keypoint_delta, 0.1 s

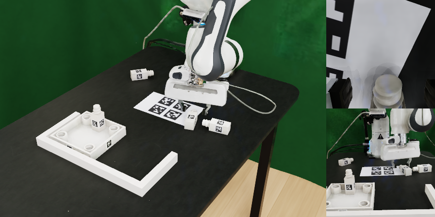R 103 745 1137, -5 99 -13, 96 1 -26, 57. Camera 770, 0 55 84, 100 0 0

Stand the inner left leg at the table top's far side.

R499504497540501488464499508
